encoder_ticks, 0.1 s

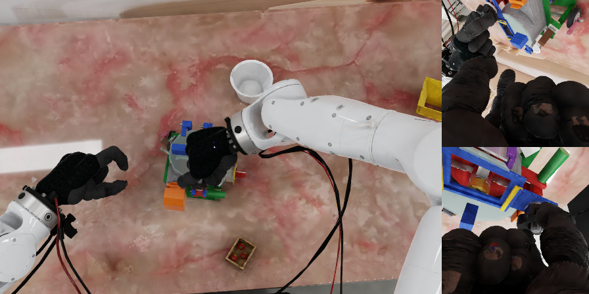R joints 11 -62 -43 -84 -30 -39 -26, 385 -6 191, -49 12 -86, -24 -97 0, 22, tips 14 -129 197, 9 -165 197, 8 -122 129, 21 -120 123, 32 -118 111. L joints 37 -9 -2 -119 -11 -10 20, 388 128 268, -8 -96 -28, 99 -6 -9, 18, tips -4 127 186, -6 161 189, -1 122 126, 9 123 120, 18 125 100. Camera 79 -20 1214, 34 -3 -94, -9 -100 0
2168,1345,1562,1094,1710,1603,1757,22,14,-129,197,9,-165,197,8,-122,129,21,-120,123,32,-118,111,2467,1945,2028,689,1922,1937,2271,18,-4,127,186,-6,161,189,-1,122,126,9,123,120,18,125,100

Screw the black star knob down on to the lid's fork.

2169,1350,1561,1089,1710,1607,1759,13,13,-129,197,9,-165,197,8,-122,129,21,-120,123,32,-118,111,2467,1945,2028,689,1922,1937,2271,20,-3,127,186,-6,160,188,-1,122,125,9,123,120,18,125,100
